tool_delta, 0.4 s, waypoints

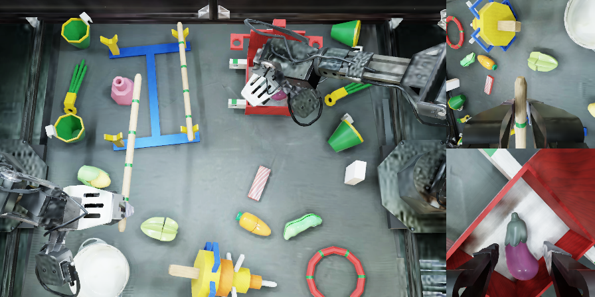R 115 869 381, 12 98 13, 73 -18 66, 49. L -167 703 76, 48 88 -3, -88 48 5, 9. Camera 908, 0 97 26, 100 0 0

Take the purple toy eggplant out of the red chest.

R495502504499499500499 L500500500500500500491
